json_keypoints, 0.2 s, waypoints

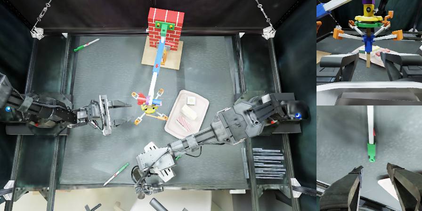R -199 -69 58, 0 -43 -90, 82 52 -25, 31. L -14 89 151, 16 -98 -9, -99 -16 0, 37. Camera -165 -10 877, 23 -1 -97, -1 -100 1
{"right": {"points": [-198.7, -17.1, 166.1, -219.3, -82.4, 64.3, -177.9, -55.9, 51.6]}, "left": {"points": [-33.3, 207.5, 162.2, -42.8, 84.9, 151.5, 13.9, 94.0, 151.4]}}

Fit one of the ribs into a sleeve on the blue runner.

{"right": {"points": [-229.0, -11.8, 191.4, -243.8, -59.0, 79.2, -201.9, -31.1, 73.3]}, "left": {"points": [-33.5, 209.3, 160.1, -43.6, 86.9, 147.3, 13.9, 95.9, 147.9]}}
